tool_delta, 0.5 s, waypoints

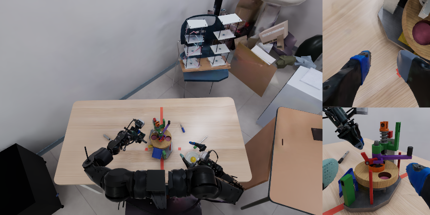R 114 1043 360, -79 -16 59, 59 1 81, 83. L -144 1104 481, 36 81 46, 81 -3 -58, 29. Camera 1224, -2 86 52, 100 2 0

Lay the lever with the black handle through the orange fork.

R500500500500500500501 L465472492524498463501
